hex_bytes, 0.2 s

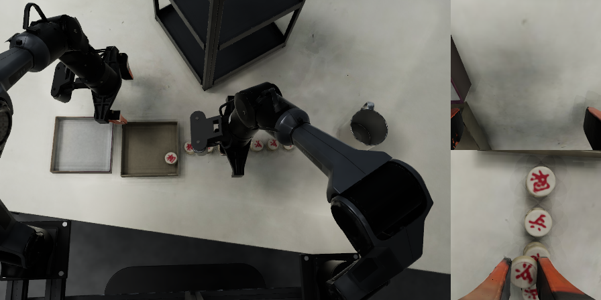R 77 810 241, -14 99 -4, -6 3 100, 24. L -147 829 351, 32 95 -2, 6 0 100, 100. Camera 858, 9 96 28, 100 -9 0

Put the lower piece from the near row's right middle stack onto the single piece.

6C18137D0800800800E04800800800800800800000
